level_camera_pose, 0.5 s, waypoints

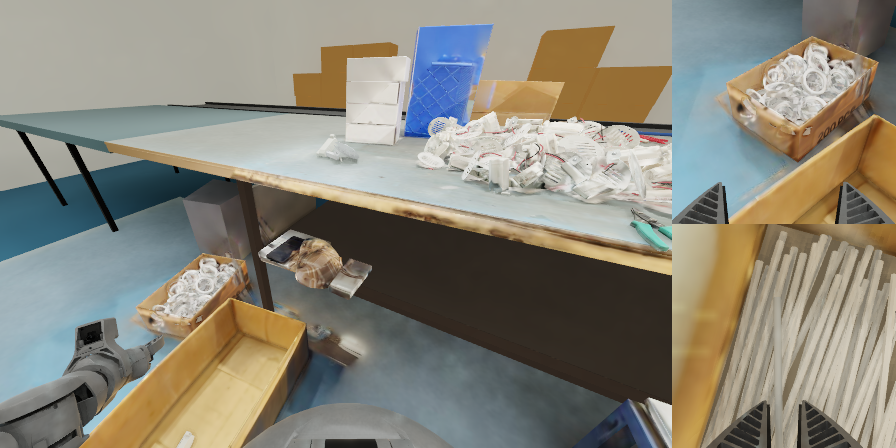R 518 384 3, -1 99 14, 100 2 -9, 19. L -472 553 367, -37 62 69, 88 0 47, 74. Base. Camera 991, 0 50 87, 100 0 0
R630596251499599514600502491019 L382638342463562569588500547074 B500500500

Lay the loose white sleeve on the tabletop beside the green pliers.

R629597251499599514600503491019 L382638342463562569588500547075
